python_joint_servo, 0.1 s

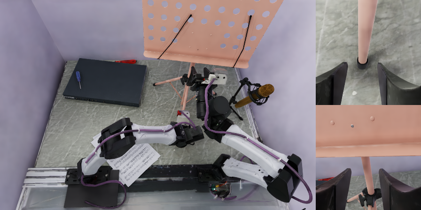R joints 44 56 44 36 42 -10, 311 -176 404, 95 -3 30, 1 -99 -12, 45. L joints -76 125 93 -41 -35 -64, 183 -128 38, 61 -9 -79, -12 -99 2, 46. Camera -178 7 959, 51 -3 -86, -2 -100 2
right.servo_j([0.761, 0.973, 0.768, 0.626, 0.741, -0.172])
right.gripper.move(0.045)
left.servo_j([-1.322, 2.186, 1.621, -0.707, -0.612, -1.117])
left.gripper.move(0.046)

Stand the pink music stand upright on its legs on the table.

right.servo_j([0.767, 0.959, 0.778, 0.420, 0.732, -0.193])
right.gripper.move(0.046)
left.servo_j([-1.302, 1.975, 1.357, -0.634, -0.530, -1.109])
